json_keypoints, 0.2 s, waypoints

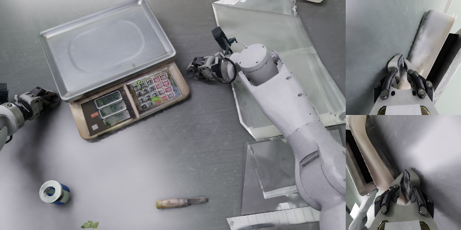R 675 -93 9, 45 65 -61, -26 -56 -78, 0. L 639 328 10, 68 -44 -58, 49 -32 81, 0. Camera 198 15 798, 38 -5 -92, -12 -99 0
{"right": {"points": [620.8, -170.7, 82.7, 677.8, -87.5, 16.7, 672.5, -98.8, 1.1]}, "left": {"points": [557.3, 381.2, 80.3, 643.9, 325.1, 18.4, 634.1, 331.4, 2.2]}}

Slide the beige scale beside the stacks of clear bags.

{"right": {"points": [619.8, -163.6, 81.7, 676.6, -81.0, 15.0, 671.3, -92.3, -0.6]}, "left": {"points": [560.5, 372.0, 80.7, 646.4, 315.9, 17.5, 636.5, 322.5, 1.4]}}
